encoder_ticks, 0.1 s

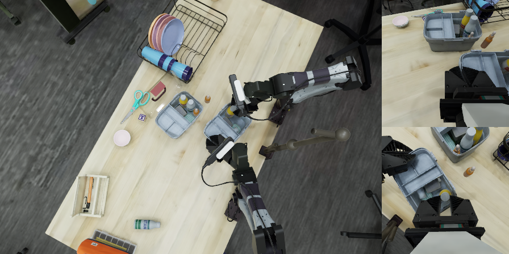R joints 34 51 37 -41 -4 -6, 207 -94 114, 43 37 -82, 66 -76 0, 25. L joints -52 52 14 3 -28 -18, 243 76 91, 81 -28 -51, -33 -94 0, 5. Camera 239 257 1244, 9 -16 -98, -90 -45 -1
2431,2633,2470,1582,2004,1980,25,1454,2642,2206,2084,1734,1839,5

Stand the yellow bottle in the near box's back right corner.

2430,2633,2470,1581,2004,1979,35,1454,2642,2206,2084,1734,1839,0
